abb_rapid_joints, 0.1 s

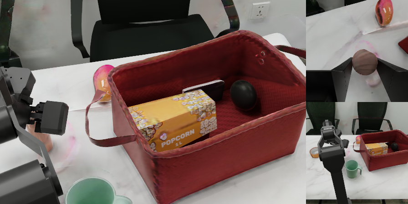R joints -4 121 94 -34 21 31, 506 -94 91, 43 -39 -81, -66 -75 2, 39. Camera -120 -7 720, 61 -37 -71, -52 -85 0
MoveAbsJ [-3.5,120.6,93.8,-34.3,21.4,31.5], vmax, fine, tool0;
g_MoveTo 38.6;

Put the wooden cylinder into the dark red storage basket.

MoveAbsJ [-3.5,120.2,95.5,-36.4,21.4,31.5], vmax, fine, tool0;
g_MoveTo 0.0;
